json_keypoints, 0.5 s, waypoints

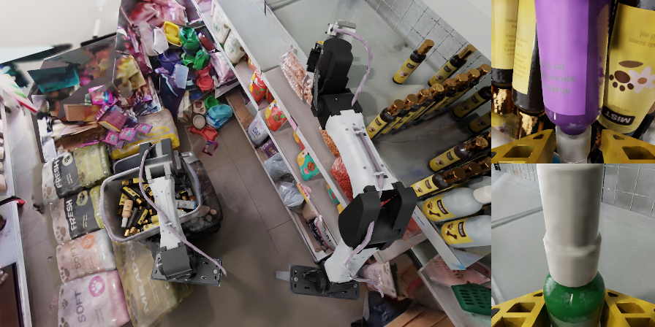R 586 -140 44, 97 -17 -18, -18 -98 -2, 29. L 316 380 -599, -20 22 -95, 57 -77 -30, 30. Camera 17 46 524, 39 2 -92, 9 -100 2
{"right": {"points": [470.1, -119.0, 65.6, 590.6, -115.3, 44.2, 581.9, -163.8, 43.3]}, "left": {"points": [339.9, 353.1, -484.5, 330.2, 360.9, -606.5, 301.9, 399.3, -591.6]}}

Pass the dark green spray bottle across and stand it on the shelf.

{"right": {"points": [468.9, -119.2, 54.4, 586.3, -129.1, 29.4, 583.0, -148.8, 29.5]}, "left": {"points": [338.2, 356.5, -486.1, 328.7, 364.9, -608.0, 300.7, 403.3, -592.9]}}
